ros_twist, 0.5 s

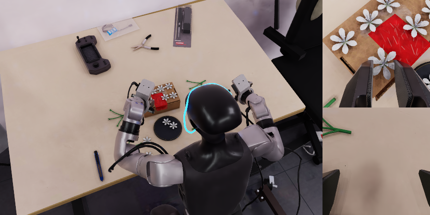R 336 -288 43, 91 13 -40, 22 -95 20, 82. L 360 54 79, 47 -51 -72, -73 -68 0, 22. Camera -301 267 1070, 52 -20 -83, -36 -93 0

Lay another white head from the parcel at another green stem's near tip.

right_twist: {linear: {x: 0.000, y: 0.000, z: 0.000}, angular: {x: 0.00, y: 0.00, z: 0.00}}
right_gripper: {position: 0.082}
left_twist: {linear: {x: -0.065, y: 0.245, z: -0.044}, angular: {x: 0.00, y: -0.01, z: 0.23}}
left_gripper: {position: 0.011}
